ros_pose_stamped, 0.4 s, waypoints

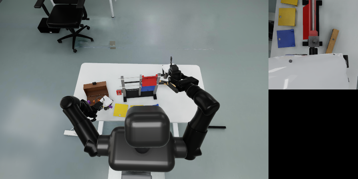R 504 -163 299, 0 33 -95, 99 11 4, 17, tips -54 118 196, -56 173 188, -64 128 153, -84 130 144, -104 131 134. L 356 259 33, -12 -23 -96, 89 -46 0, 17, tips 38 129 191, 45 178 196, 56 130 159, 76 134 150, 96 137 141. Camera -93 30 1190, 47 2 -88, 3 -100 -1
right_pose: {position: {x: 0.5039, y: -0.1634, z: 0.2993}, orientation: {x: -0.655, y: -0.737, z: -0.124, w: 0.109}}
right_gripper: {position: 0.0173}
right_thumb: {thumb_x: -0.0538, thumb_y: 0.1181, thumb_z: 0.1960}
right_index: {index_x: -0.0559, index_y: 0.1734, index_z: 0.1877}
right_middle: {middle_x: -0.0635, middle_y: 0.1283, middle_z: 0.1526}
right_ring: {ring_x: -0.0840, ring_y: 0.1305, ring_z: 0.1443}
right_little: {little_x: -0.1035, little_y: 0.1309, little_z: 0.1339}
left_pose: {position: {x: 0.3563, y: 0.2586, z: 0.0325}, orientation: {x: 0.847, y: 0.514, z: -0.114, w: 0.068}}
left_gripper: {position: 0.0170}
left_thumb: {thumb_x: 0.0382, thumb_y: 0.1293, thumb_z: 0.1908}
left_index: {index_x: 0.0449, index_y: 0.1776, index_z: 0.1956}
left_middle: {middle_x: 0.0556, middle_y: 0.1304, middle_z: 0.1590}
left_ring: {ring_x: 0.0757, ring_y: 0.1343, ring_z: 0.1501}
left_little: {little_x: 0.0956, little_y: 0.1375, little_z: 0.1410}

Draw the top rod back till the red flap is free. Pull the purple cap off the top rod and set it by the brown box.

right_pose: {position: {x: 0.5039, y: -0.1634, z: 0.2993}, orientation: {x: -0.655, y: -0.737, z: -0.125, w: 0.110}}
right_gripper: {position: 0.0000}
right_thumb: {thumb_x: -0.0538, thumb_y: 0.1179, thumb_z: 0.1960}
left_pose: {position: {x: 0.3573, y: 0.2556, z: 0.0142}, orientation: {x: 0.849, y: 0.512, z: -0.113, w: 0.070}}
left_gripper: {position: 0.0000}
left_index: {index_x: 0.0449, index_y: 0.1775, index_z: 0.1957}
